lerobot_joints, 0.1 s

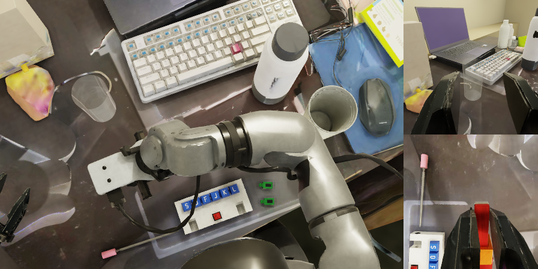R joints -91 -15 58 2 49 72 30, 242 114 147, 0 49 -87, 99 10 5, 12. L joints 0 61 17 26 -61 -9 -76, 273 282 197, 68 -73 5, -74 -68 2, 40. Camera 108 26 984, 19 -6 -98, -30 -95 0
{"right_j1.pos": -91.3, "right_j2.pos": -14.5, "right_j3.pos": 57.8, "right_j4.pos": 1.8, "right_j5.pos": 49.1, "right_j6.pos": 71.7, "right_j7.pos": 29.8, "right_grip.pos": 15, "left_j1.pos": -0.4, "left_j2.pos": 60.8, "left_j3.pos": 17.3, "left_j4.pos": 26.2, "left_j5.pos": -61.5, "left_j6.pos": -9.2, "left_j7.pos": -75.9, "left_grip.pos": 50}

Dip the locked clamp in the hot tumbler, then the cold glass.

{"right_j1.pos": -96.7, "right_j2.pos": -2.6, "right_j3.pos": 72.2, "right_j4.pos": 18.0, "right_j5.pos": 43.6, "right_j6.pos": 69.5, "right_j7.pos": 37.7, "right_grip.pos": 0, "left_j1.pos": -0.4, "left_j2.pos": 60.8, "left_j3.pos": 17.3, "left_j4.pos": 26.2, "left_j5.pos": -61.5, "left_j6.pos": -9.2, "left_j7.pos": -75.9, "left_grip.pos": 50}
